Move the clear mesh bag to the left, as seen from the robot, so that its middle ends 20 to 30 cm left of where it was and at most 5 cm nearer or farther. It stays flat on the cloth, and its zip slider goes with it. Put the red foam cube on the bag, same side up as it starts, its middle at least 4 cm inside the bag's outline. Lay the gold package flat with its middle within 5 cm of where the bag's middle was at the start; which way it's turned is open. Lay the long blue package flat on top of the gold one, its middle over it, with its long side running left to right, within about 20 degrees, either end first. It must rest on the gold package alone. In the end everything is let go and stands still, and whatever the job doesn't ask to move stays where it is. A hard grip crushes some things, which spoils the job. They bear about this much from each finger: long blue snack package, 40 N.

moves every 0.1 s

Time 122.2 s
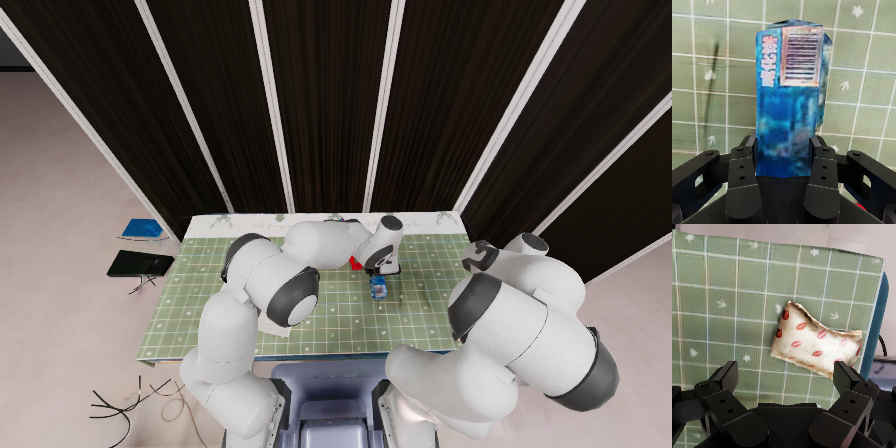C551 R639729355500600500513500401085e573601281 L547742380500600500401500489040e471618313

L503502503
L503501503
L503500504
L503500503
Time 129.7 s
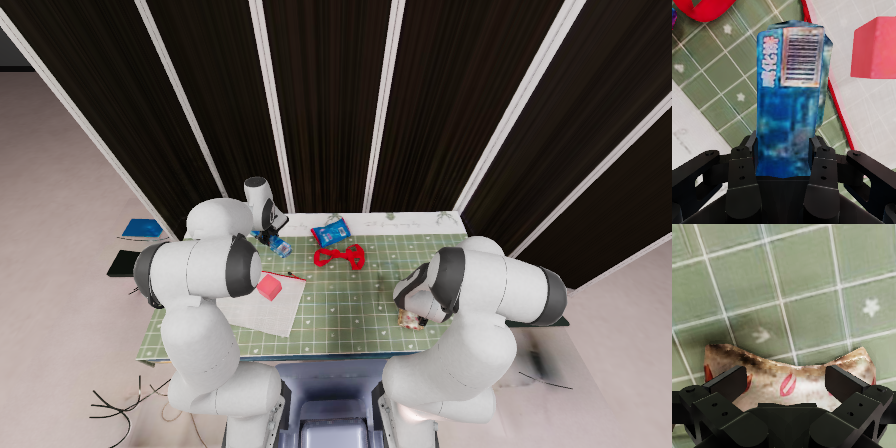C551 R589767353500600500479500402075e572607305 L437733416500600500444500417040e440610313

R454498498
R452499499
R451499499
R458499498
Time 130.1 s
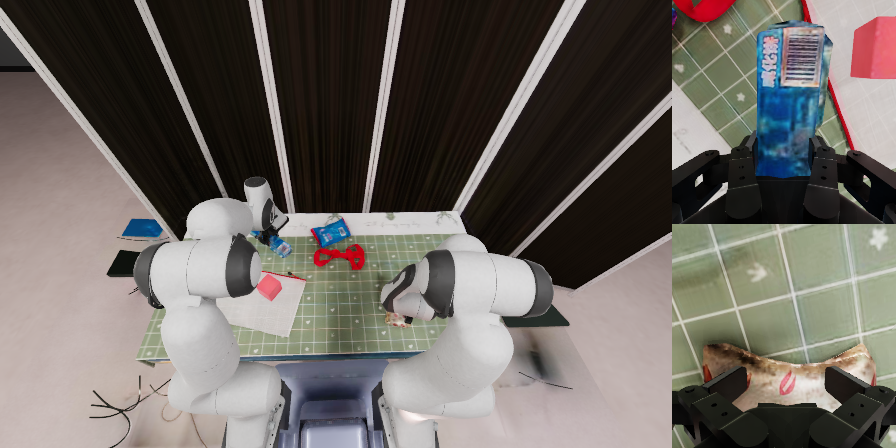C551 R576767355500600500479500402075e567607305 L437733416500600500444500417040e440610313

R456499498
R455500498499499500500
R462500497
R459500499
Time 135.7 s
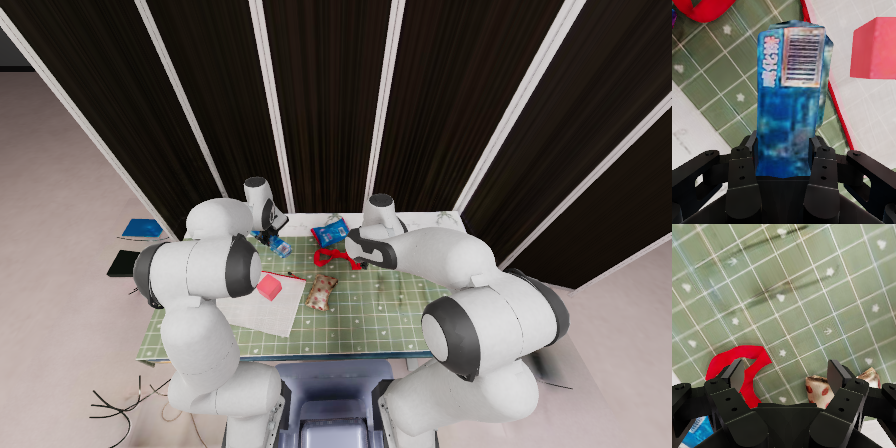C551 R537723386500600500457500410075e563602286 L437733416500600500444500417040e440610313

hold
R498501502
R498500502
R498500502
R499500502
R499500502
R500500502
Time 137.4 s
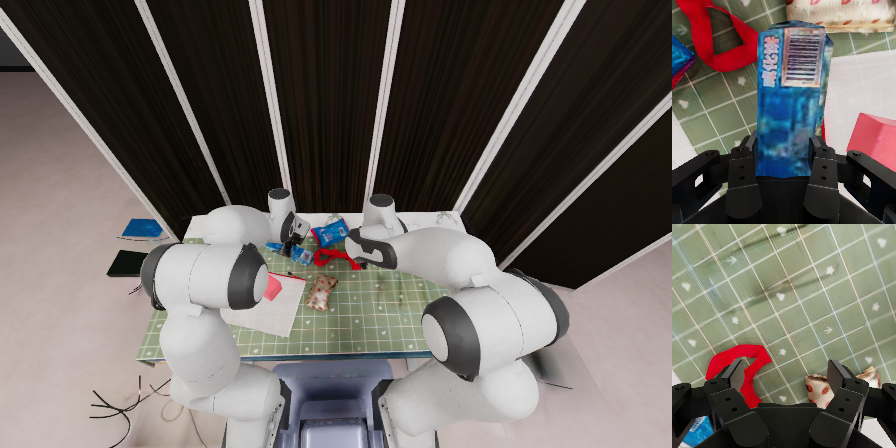C551 R536723386500600500457500410075e563602286 L460738404500600499469499405040e445608308

L551510457501476500500e509492480
L547510455501476500500e508492479
L544509454501476500500e507493479
L540509453501477500500e506493479
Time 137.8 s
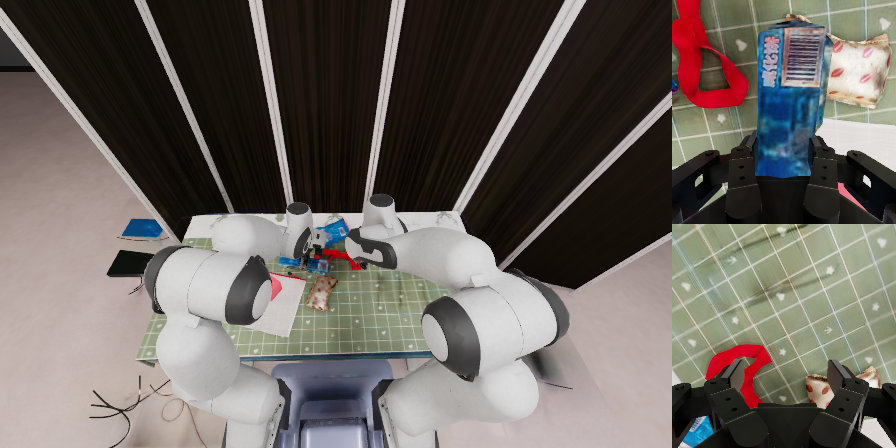C551 R536723386500600500457500410075e563602286 L476741391501600498491498400040e448606303

L536508454501478500500e505493479
L532507456502479500500e503494480
L527506459502480500500e502494481
L522505464502482500500e501495483
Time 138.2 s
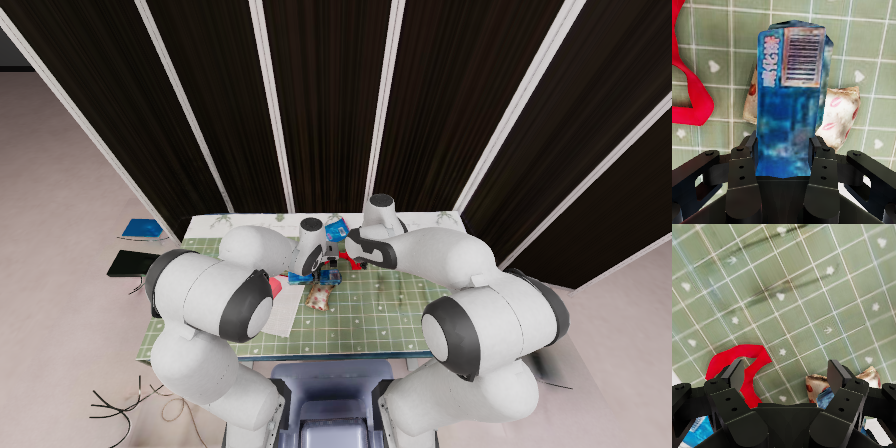C551 R536723386500600500457500410075e563602286 L486744378500600499511499401040e450605299

L517503470501485500500e500496486
L513502477501488500500e499497489
L509500485501491500500e499498492
L505499493502494500500e499498495
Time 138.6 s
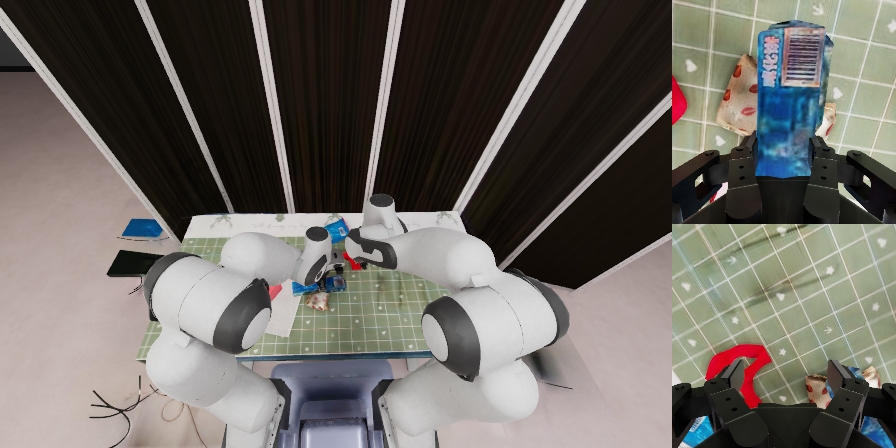C551 R536723386500600500457500410075e563602286 L490746371500600498521498402040e450604296

L503498498502496500500
L502498500502497500500
hold
hold
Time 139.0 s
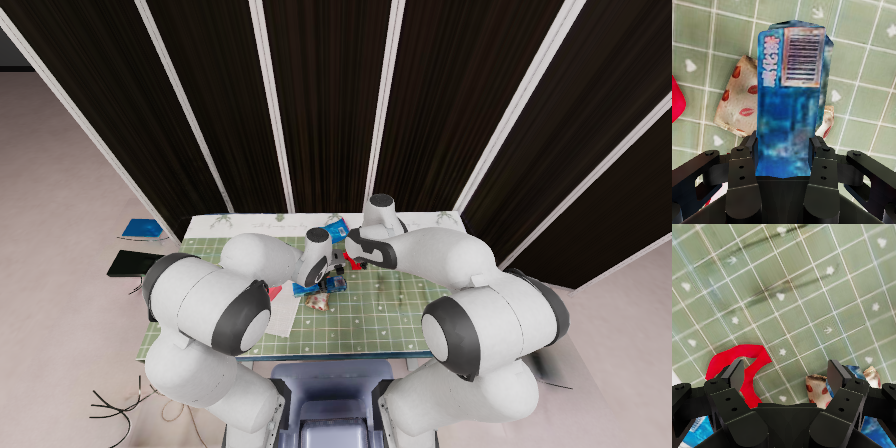C551 R536723386500600500457500410075e563602286 L490745370500600499523499403040e450604295

hold
hold
hold
L498508501
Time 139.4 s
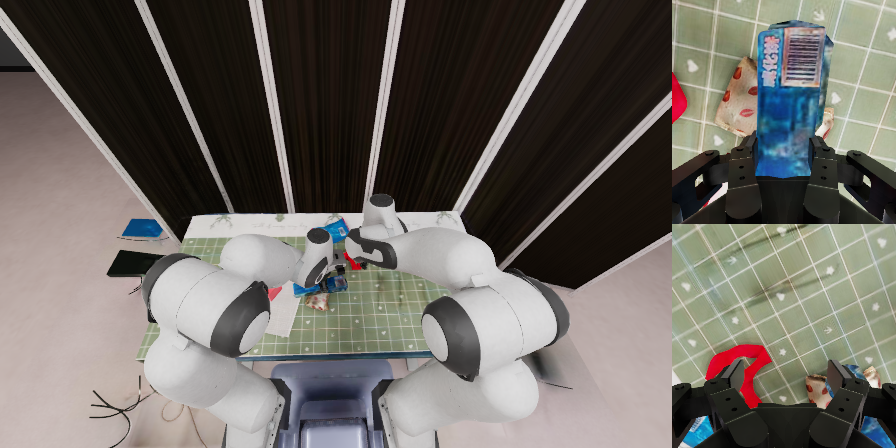C551 R536723386500600500457500410075e563602286 L491745370500600500524500403040e450604295

L498517501
L498523501499499500500
L500526501
L501528502
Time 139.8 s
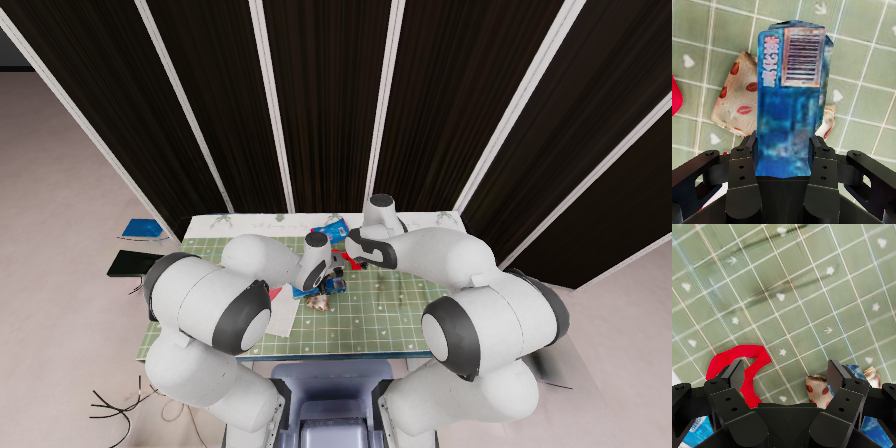C551 R536723386500600500457500410075e563602286 L490748369501600501525501403040e450604296

L503524504
L503522504
L503520505
L503520505
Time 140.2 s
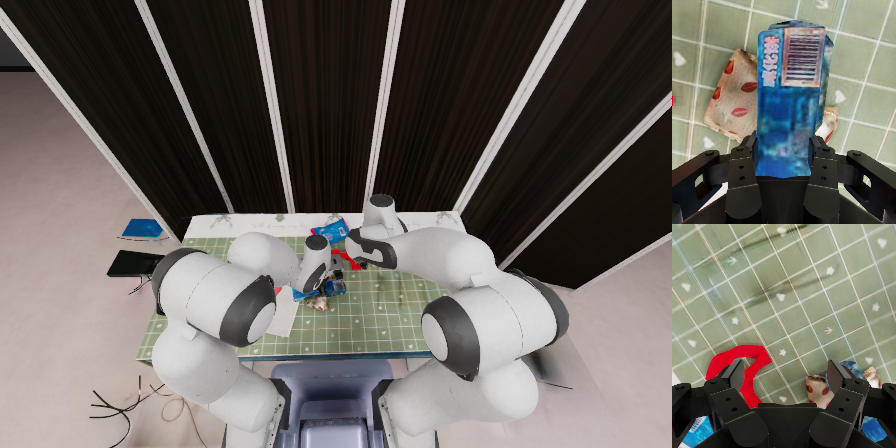C551 R536723386500600500457500410075e563602286 L490751369501600501525500403040e452605299

L503520506499499501500
L503521506
L503520505
L503517506
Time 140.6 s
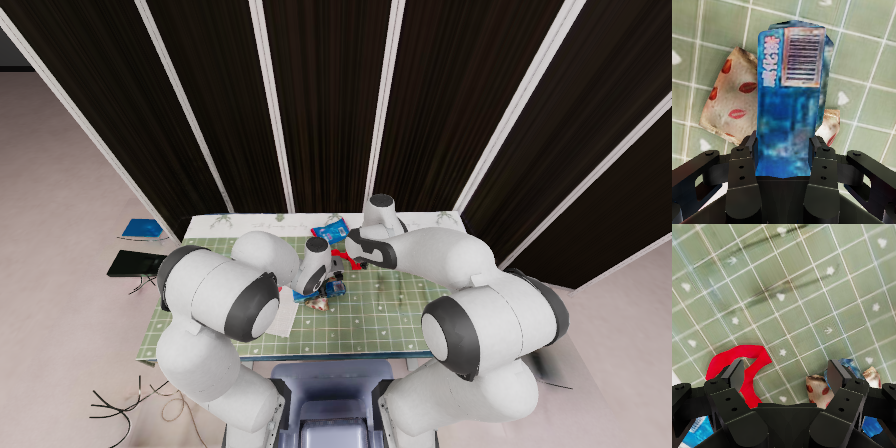C551 R536723386500600500457500410075e563602286 L490754369500600501526501403040e453606301

L503514506
L503512506
L503511506
L503511506
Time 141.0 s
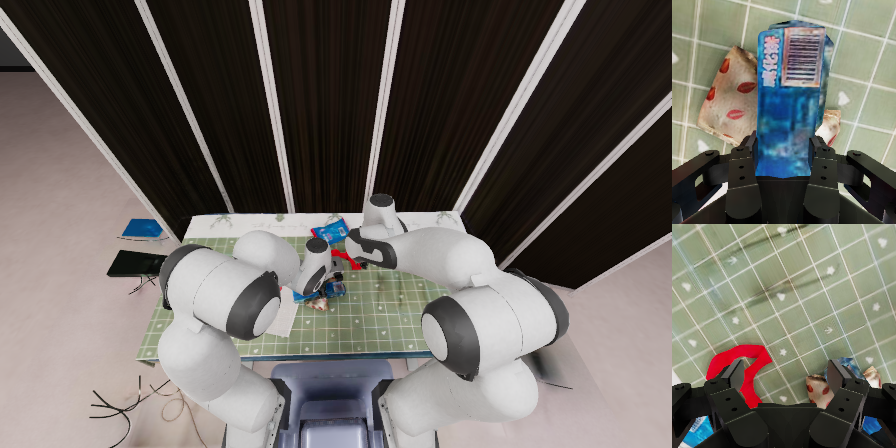C551 R536723386500600500457500410075e563602286 L490755369500600501526501403040e453607302

L503510507
L503508506
L502505505
L501502503
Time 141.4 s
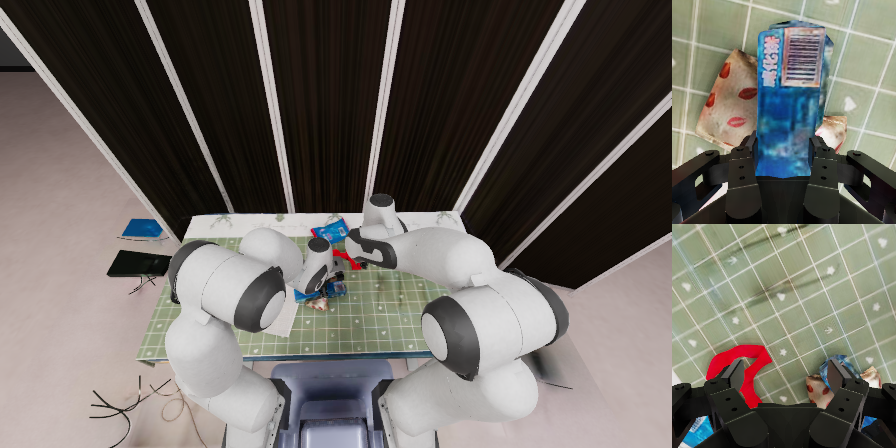C551 R536723386500600500457500410075e563602286 L491757370500600500526500403040e454608305

hold
L499499499
L499499498
L499499498
L499499498
L500499497
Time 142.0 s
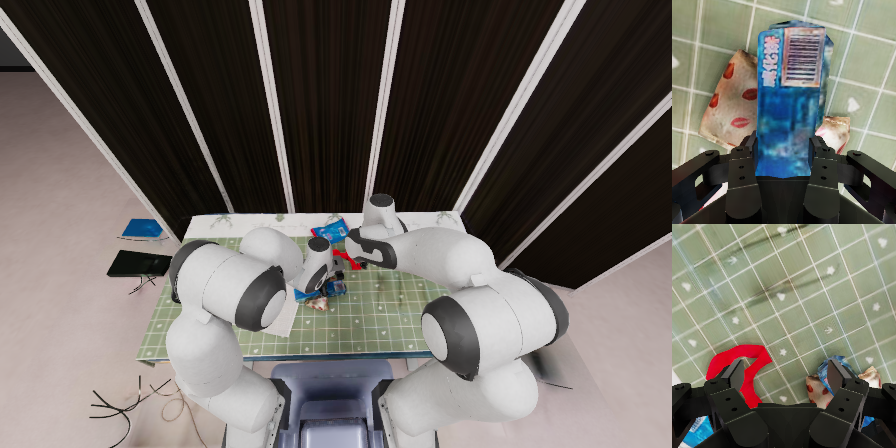C551 R536723386500600500457500410075e563602286 L490757371500600500526500403040e455608305

L500499497
L500499497
L499499498
L499499498
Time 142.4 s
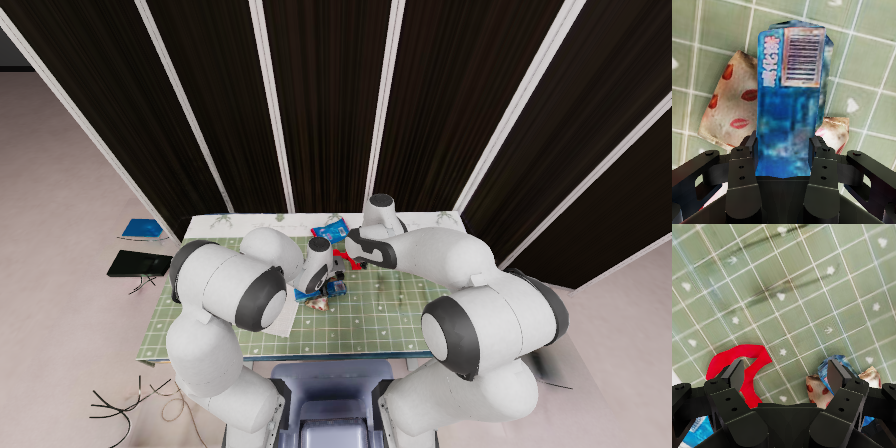C551 R536723386500600500457500410075e563602286 L491757371500600500526500403040e455608305

L499499498500500500540
L499499498500500500540
L499499498500500500540
L499499498500500500528
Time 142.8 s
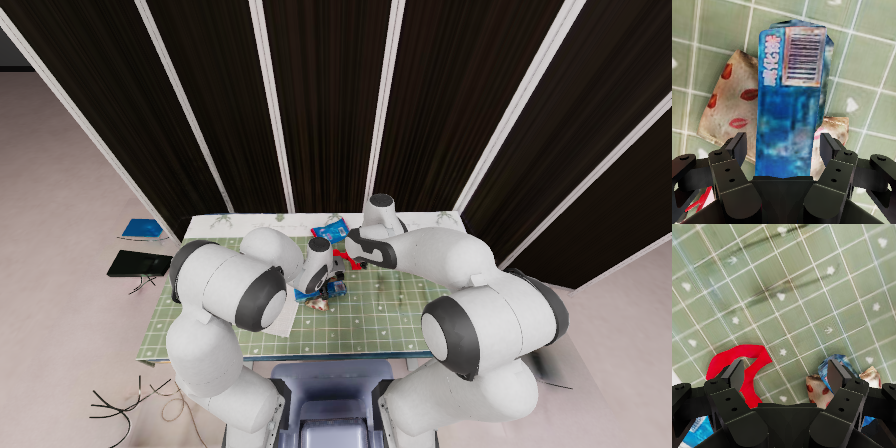C551 R536723386500600500457500410075e563602286 L491758371500600500526500403072e455608305

L499499499500500500515
hold
hold
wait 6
L500475500
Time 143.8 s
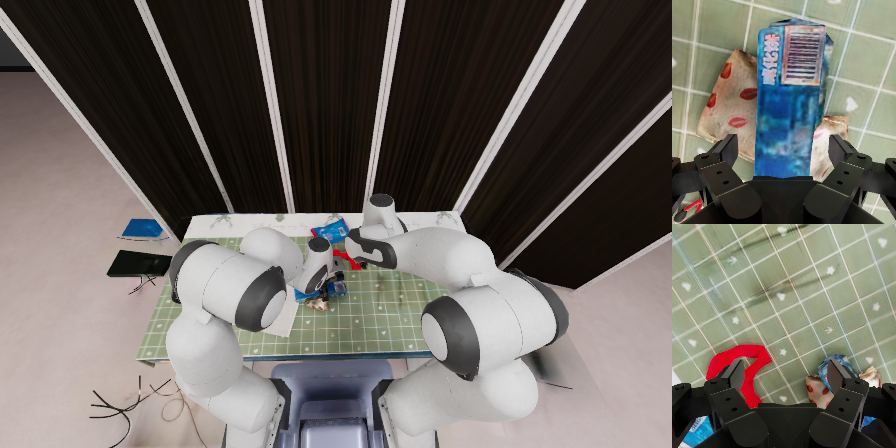C551 R536723386500600500457500410075e563602286 L490757371500600500526500403081e454608304

L500452499
L499431499
L500418498
L501437498
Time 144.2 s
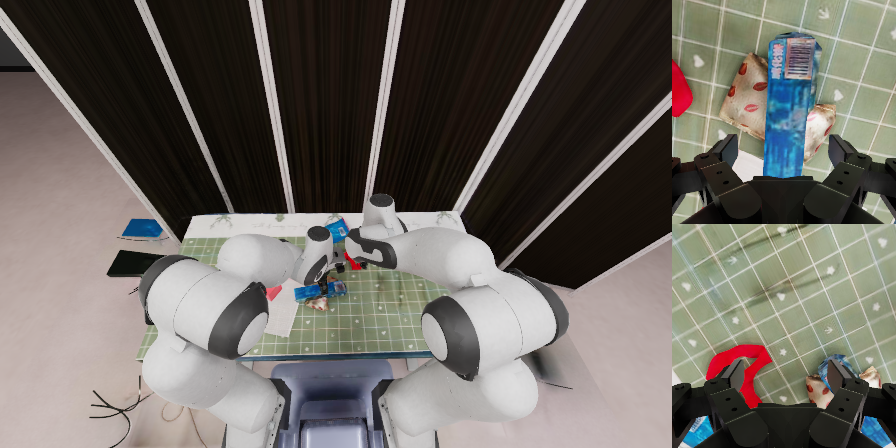C551 R536723386500600500457500410075e563602286 L490740371499600500526501403081e449603293

L502462497
L502487497
L503504496
L503509496497500499500
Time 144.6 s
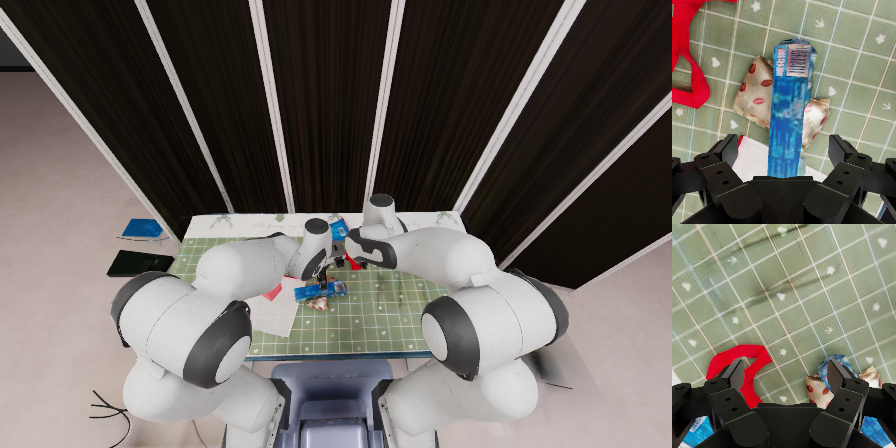C551 R536723386500600500457500410075e563602286 L489732371499600502526502403081e445601285

L504508497
L505506500
L505505501
L504503502
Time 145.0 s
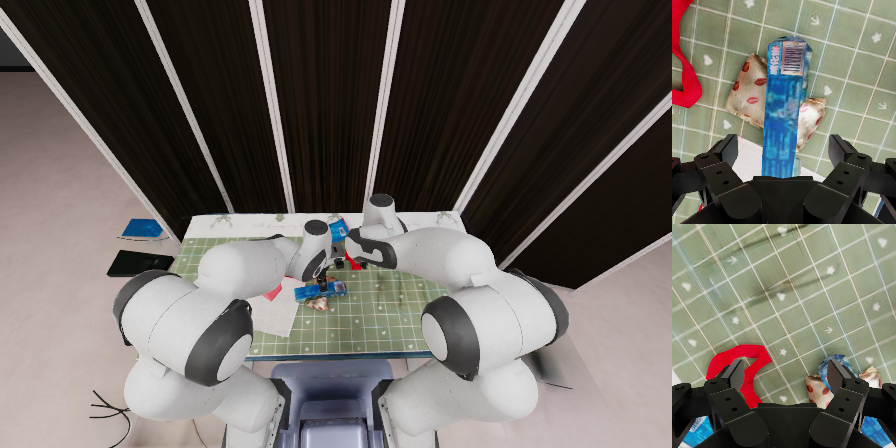C551 R536723386500600500457500410075e563602286 L489734369500600500527500404081e445602285

L504502504
L503500505
L503499505
L501499504
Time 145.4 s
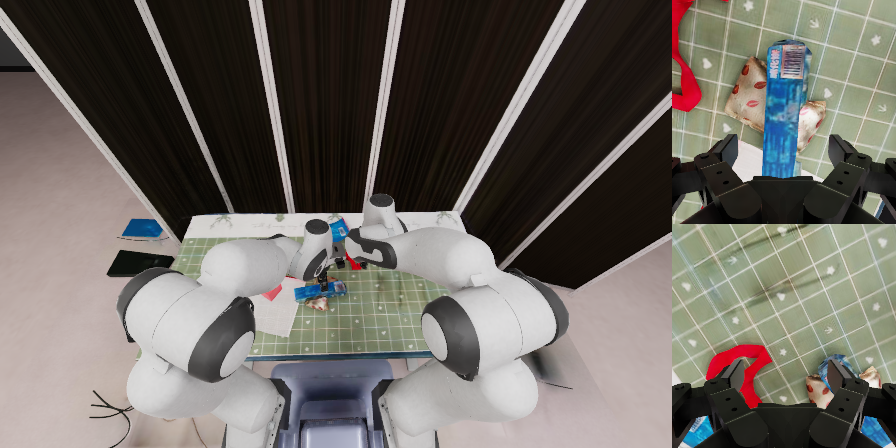C551 R536723386500600500457500410075e563602286 L490734370500600500526500403081e446602286

hold
hold
hold
hold
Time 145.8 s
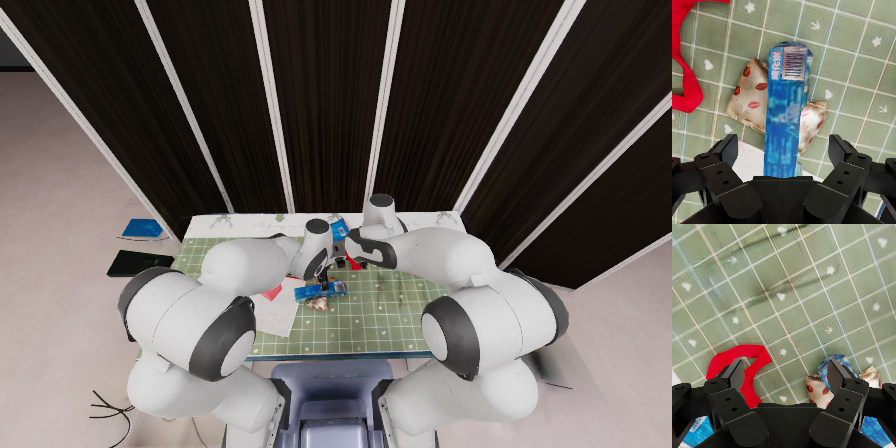C551 R536723386500600500457500410075e563602286 L491734370500600500526500403081e446602287

hold
hold
hold
hold
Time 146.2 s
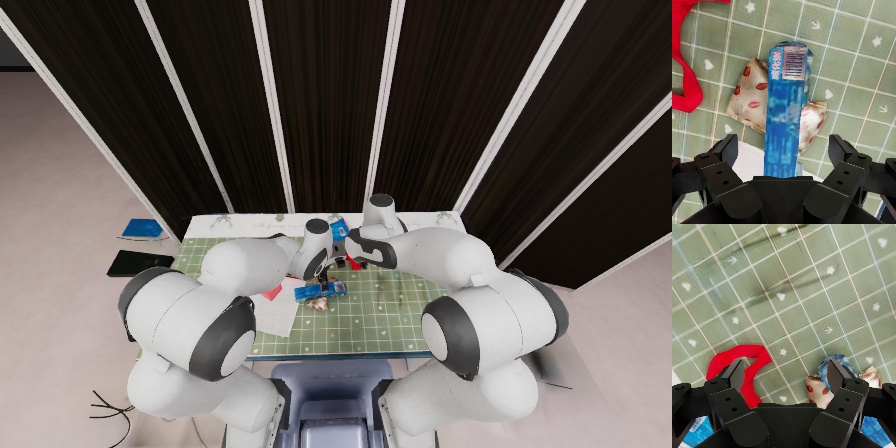C551 R536723386500600500457500410075e563602286 L490734371500600500526500403081e446602287

hold
hold
hold
hold
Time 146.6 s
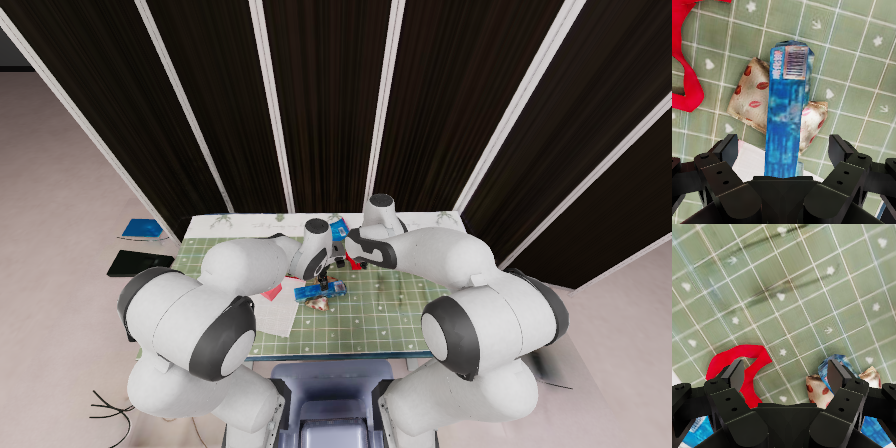C551 R536723386500600500457500410075e563602286 L490734371500600500526500403081e446602287

done
